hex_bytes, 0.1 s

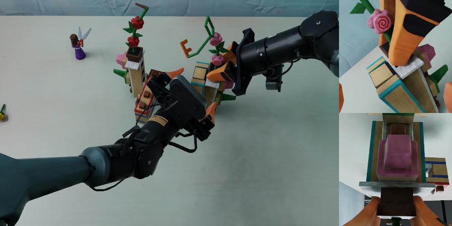R 118 521 397, -69 70 18, -25 1 -97, 31. L 68 529 346, 53 28 80, 70 40 -59, 99. Camera 706, 2 88 48, 100 -2 0

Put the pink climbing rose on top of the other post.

8068018037FD7ED80076D82378B7C885A7ED7ED000
